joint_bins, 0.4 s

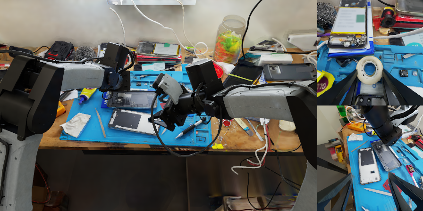R joints 31 104 58 3 -30 -24, 350 -1 94, 29 76 -58, 93 -36 -1, 79. L joints -22 130 88 -11 -15 -19, 530 142 18, 64 2 -77, 3 -100 -1, 50. Camera -123 -5 703, 62 0 -78, 0 -100 -1

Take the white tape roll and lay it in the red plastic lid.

125 131 103 188 115 142 207 129 108 125 112 136 139 99
